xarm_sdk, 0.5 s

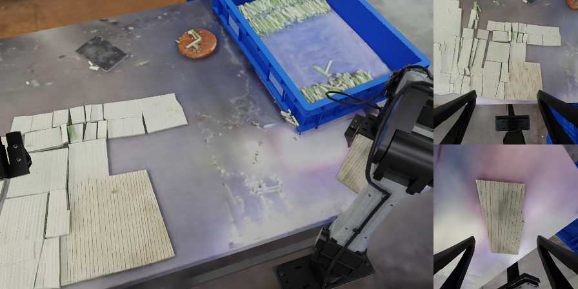R 217 -478 54, -1 0 -100, -79 -61 1, 98. L 271 289 306, 44 -3 -90, -2 -100 2, 98. Camera -109 31 813, 52 -17 -84, -31 -95 0
right.set_servo_cartesian([217.4, -478.3, 53.9, 179.6, 0.3, -52.4])
right.set_gripper_position(850)
left.set_servo_cartesian([270.8, 288.5, 306.2, 178.8, -26.2, -0.6])
left.set_gripper_position(850)

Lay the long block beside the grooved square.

right.set_servo_cartesian([215.4, -477.2, 26.8, 179.5, 0.6, -52.0])
left.set_servo_cartesian([270.8, 288.5, 306.3, 178.8, -26.2, -0.6])
